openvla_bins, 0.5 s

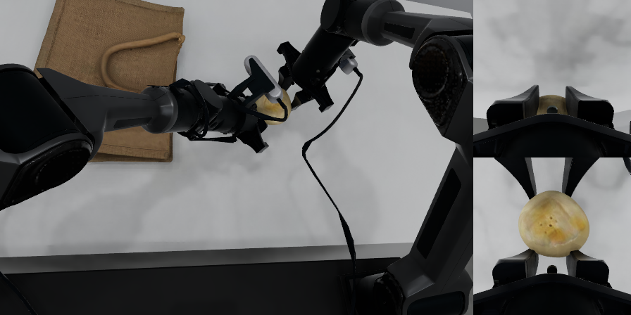R 101 -117 752, -31 43 85, -53 -82 22, 33. L 37 -75 741, 45 -5 89, -56 -79 24, 32. Camera 720, 14 -37 -92

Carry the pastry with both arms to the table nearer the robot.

127 129 127 129 127 127 81 129 129 127 128 128 128 80
